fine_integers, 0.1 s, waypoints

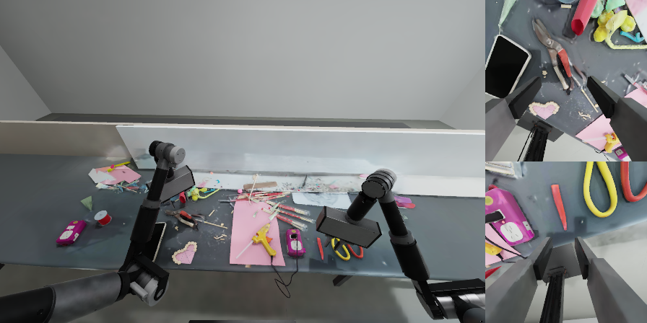R 407 -320 100, -5 6 -100, -37 -93 -3, 26. L 575 266 132, 8 3 -100, 64 -77 3, 55. Base. Camera 139 1 711, 77 0 -63, 0 -100 0
40677,-31958,9988,-30396,5788,952,2575,57462,26565,13178,29528,10639,1349,5453,0,0,0

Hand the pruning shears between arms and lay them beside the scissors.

41542,-30444,12842,-29546,7386,1150,2559,57428,26947,11859,28619,12940,752,5353,-2,-5,-1
